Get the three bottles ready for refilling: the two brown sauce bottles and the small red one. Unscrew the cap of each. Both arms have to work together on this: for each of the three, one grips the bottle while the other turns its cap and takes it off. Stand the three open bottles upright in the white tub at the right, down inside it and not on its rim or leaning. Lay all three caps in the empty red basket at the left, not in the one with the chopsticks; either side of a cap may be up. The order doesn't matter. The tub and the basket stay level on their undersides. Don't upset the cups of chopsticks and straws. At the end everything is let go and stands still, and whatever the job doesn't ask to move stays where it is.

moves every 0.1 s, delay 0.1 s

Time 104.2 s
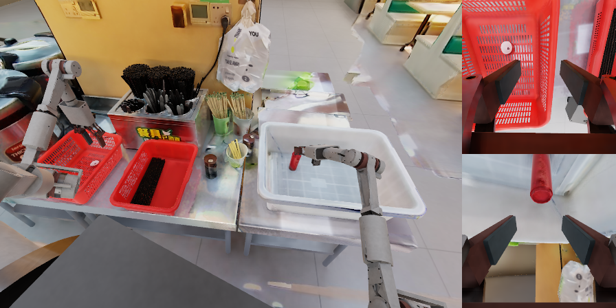C547 R577659411491565576401501488058e578625264 L368658411500600500597500477052e373618336 E526547

R493471487500496500519 L559497482500506500500
R488478483500493500513 L561498485500517500526
R484484479500491500500 L562499487500526500526
R481490477500490500500 L561499489500531500517
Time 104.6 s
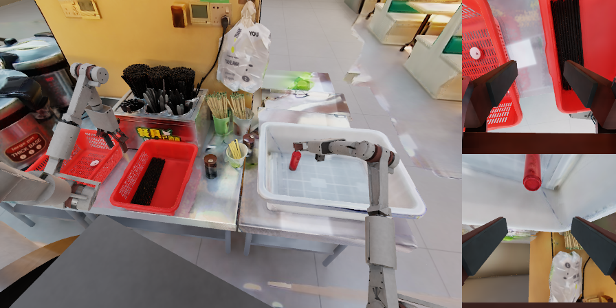C547 R572648405485565575402500480077e577626263 L394657404499600500592501460068e382625335 E526547

R479495476500490500500 L561499491500535499500
R480497475500490500500 L561499491500536500500
R479498475500489500500e514512488 L561499491500536500500
R479498475500489500500e519512489 L562499493500536500500
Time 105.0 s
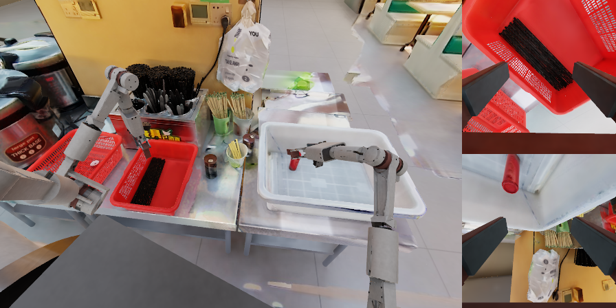C547 R563645394472565571407500464077e576630258 L421657399499600499558500419078e388626338 E526547

R482499475500489499500 L561499495500536500500e524494517
R481498477500490500500 L561501501500535500500e528491520
R482498478500491500500 L562503508500533500500
R484499481500491500500e516506493 L561503512500531500500
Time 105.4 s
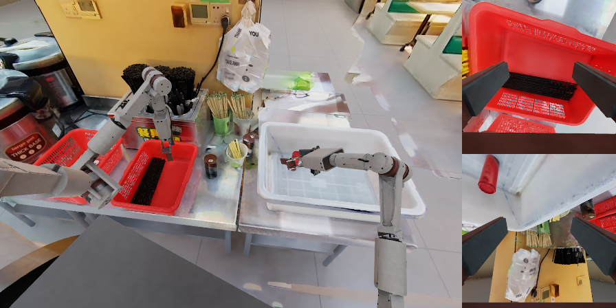C547 R554644384461565566414500449077e581634254 L448657399499600500506500400078e398622346 E526547

R486499483500492500500e520505495 L560504514500530500500
R491500485500494499500 L552506514500524500500
R490499488500495500500 L545507512500518500500
R491499489500495500500 L534509508500509500500
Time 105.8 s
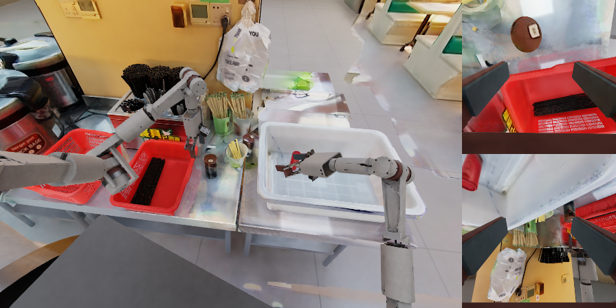C547 R548644376454565561420500440077e585636252 L472660405499600500465499406078e411616354 E526547

R492499490500496500500e512502498 L525511506
R496500495e511501499 L513507503
L503502499
hold
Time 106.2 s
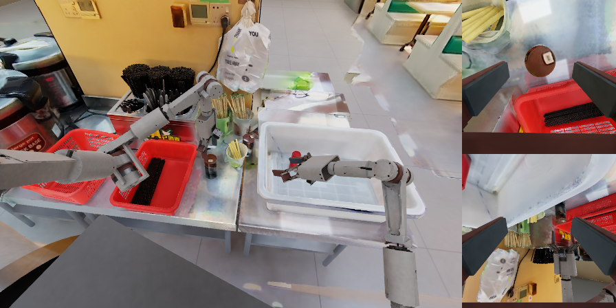C547 R545644373451565558423499436077e588637251 L481664407500600499461499408078e418614356 E526547

hold
L500512500
L500523500
L499523499
L499520500
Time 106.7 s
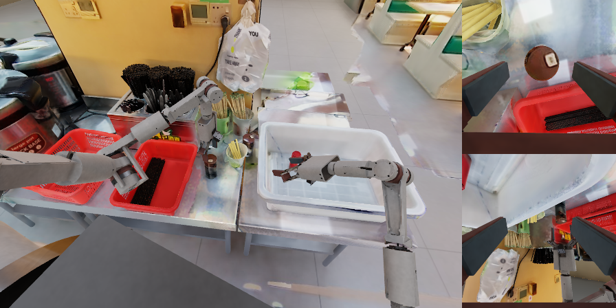C547 R545644373451565558423499436077e588637251 L481669407500600500461500408078e418616355 E526547

L500515500
L500512499
L500506499500501500460
L500501499500501500460
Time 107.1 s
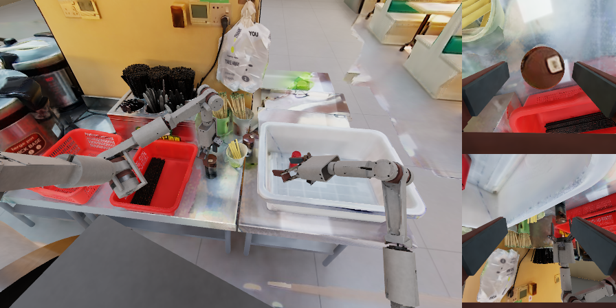C547 R545644373451565558423499436077e588637251 L481676407500600500461500408073e418617353 E526547

L500499500500500500460
L500500500500500500460
L500500500500500500460
L499500500500500500460
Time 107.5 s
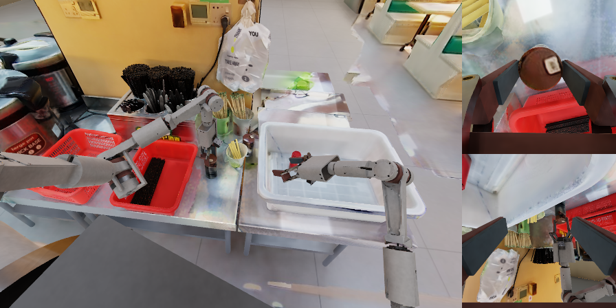C547 R545644373451565558423499436077e588637251 L481676407500600500461500408054e418617353 E526547

L500483500
L500466500
L501452501
Re511499501 L501444501
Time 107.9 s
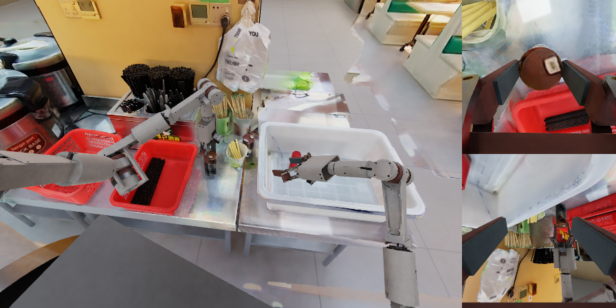C547 R545644373451565558423499436077e588637251 L481667407499600499460499408054e419615355 E526547

Re513499501 L503441502
L505440501
R480501511 L524451497
R459503521 L542463493
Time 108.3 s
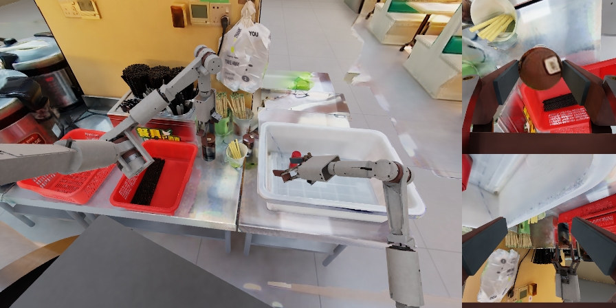C547 R544644374452565559423500436077e590636252 L483643407499600500461499408054e424605361 E526547

R450503523 L547476489
R450503523 L546486490
R459502519e488486517 L538492491
R469500514e495487514 L530493493
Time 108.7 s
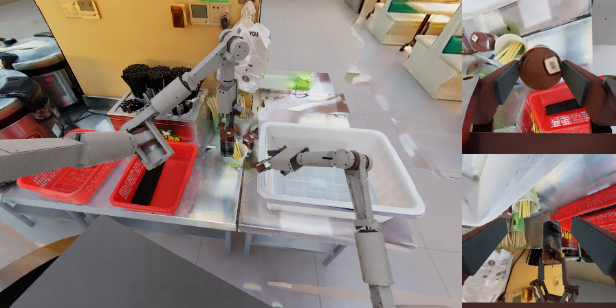C547 R525646384451565559423500436077e581631258 L502634402500600500460499408054e439598363 E526547

R485501507 L515496496
R496499501 L503498498
hold
hold
